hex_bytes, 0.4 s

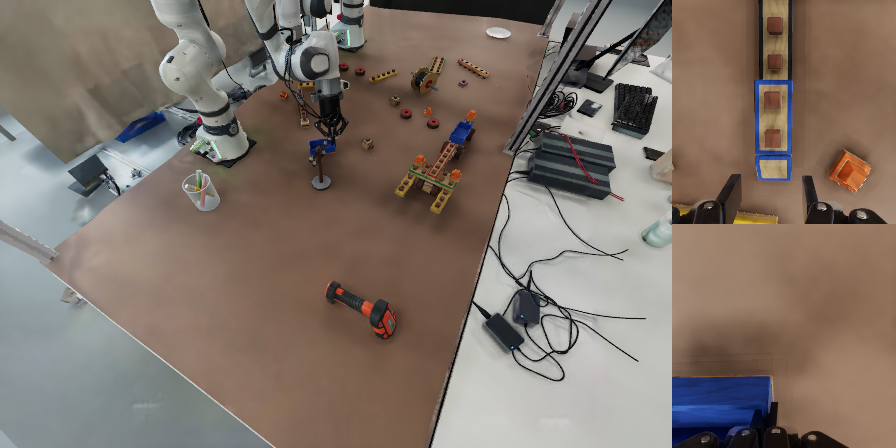R -21 704 856, 8 93 -36, 99 -2 16, 5. L -187 675 1263, 0 100 -2, -98 -1 -19, 46. Camera 765, -1 83 56, 100 2 0

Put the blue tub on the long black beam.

95091C6FE7CD80E778FFF8008008008008008007CF
